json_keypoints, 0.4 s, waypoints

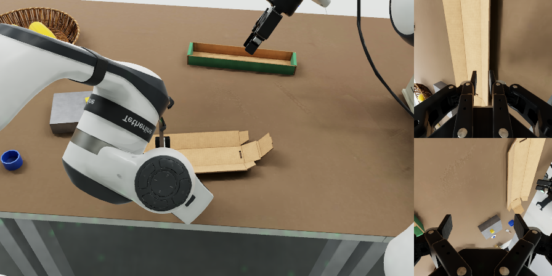R 542 -113 148, -39 52 -76, -87 5 49, 87. L 257 55 48, 63 7 -77, -77 -9 -63, 24. Camera -246 -17 721, 66 -1 -75, 3 -100 4
{"right": {"points": [589.4, -175.2, 238.3, 588.7, -115.5, 121.2, 495.3, -109.8, 173.9]}, "left": {"points": [181.2, 46.8, 141.0, 240.0, 53.1, 34.3, 273.5, 57.1, 61.9]}}

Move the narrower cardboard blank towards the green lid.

{"right": {"points": [589.4, -175.2, 238.2, 588.7, -115.3, 121.2, 495.1, -109.7, 174.0]}, "left": {"points": [202.6, 47.5, 117.3, 258.7, 54.5, 9.2, 292.9, 58.7, 36.1]}}
